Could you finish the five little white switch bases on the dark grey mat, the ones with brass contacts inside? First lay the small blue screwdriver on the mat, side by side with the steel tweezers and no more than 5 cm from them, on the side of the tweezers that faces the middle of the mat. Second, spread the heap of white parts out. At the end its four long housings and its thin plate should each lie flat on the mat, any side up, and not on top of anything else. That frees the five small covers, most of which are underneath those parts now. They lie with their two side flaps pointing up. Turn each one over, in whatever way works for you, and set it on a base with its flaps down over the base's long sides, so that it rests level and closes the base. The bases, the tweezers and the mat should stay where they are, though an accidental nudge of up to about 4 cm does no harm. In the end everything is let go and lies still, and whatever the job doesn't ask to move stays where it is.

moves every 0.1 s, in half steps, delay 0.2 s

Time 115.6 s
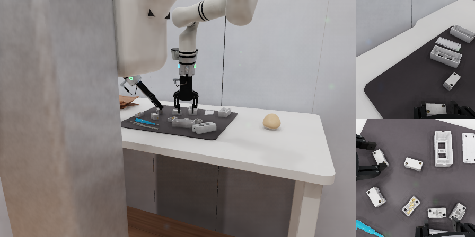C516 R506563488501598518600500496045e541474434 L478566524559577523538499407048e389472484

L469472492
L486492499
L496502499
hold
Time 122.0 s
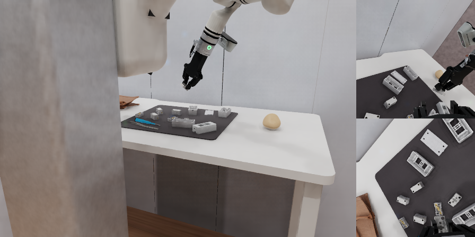C516 R505539493458586529549548427020e562468420 L475525500588547502528452417049e365470464

R487458501493508538490 L520478488481498477500
R485460500493508538490 L519478490481498477500
R480460501495506539490 L521478491481498477500
R480460501494506541490 L519478490482498475500
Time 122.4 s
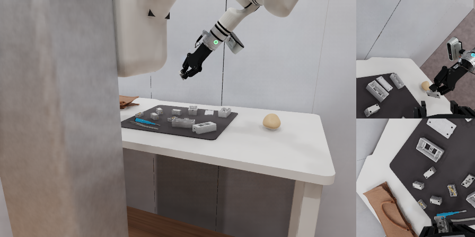C516 R502529494437572529530557423020e563470417 L479521498595533498520438424049e368477461

R481462499494506536490 L519480490483498478500
R483470500494504530490 L516482491483498483500e513514499
R485476500495502524490 L513486494489498485500e510508502
R492488499497502514490 L508494497494500493500
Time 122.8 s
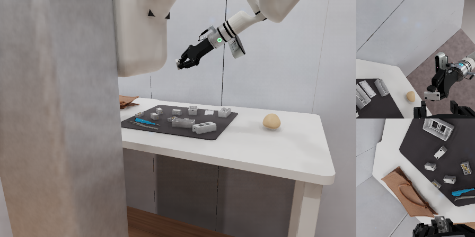C516 R499520495421554530511561421020e561473416 L482516496598517496510426433049e372483459

R492488499497502512490 L509494495494500493500
R494488500497502514490 L509492495495500491500
R493488501499502514490 L508494497494500493500
R491488501499502513490 L507492499494500493500
